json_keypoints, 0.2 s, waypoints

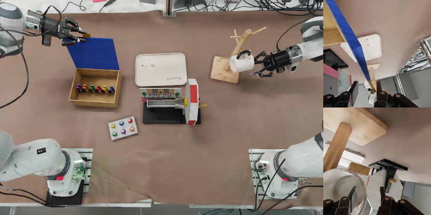R 468 -423 153, -20 91 -36, -91 -31 -28, 40. L 579 412 288, 5 -84 -53, 98 -6 20, 32. Camera -43 27 1046, 32 1 -95, 0 -100 -1
{"right": {"points": [491.2, -532.7, 197.0, 494.8, -414.1, 161.8, 440.2, -432.6, 145.0]}, "left": {"points": [572.8, 513.6, 352.2, 604.5, 410.6, 293.4, 553.7, 413.9, 283.2]}}

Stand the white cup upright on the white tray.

{"right": {"points": [492.1, -529.3, 196.2, 498.9, -410.3, 163.0, 444.5, -427.2, 145.0]}, "left": {"points": [572.1, 513.7, 351.6, 603.9, 410.7, 292.9, 552.8, 414.0, 282.6]}}
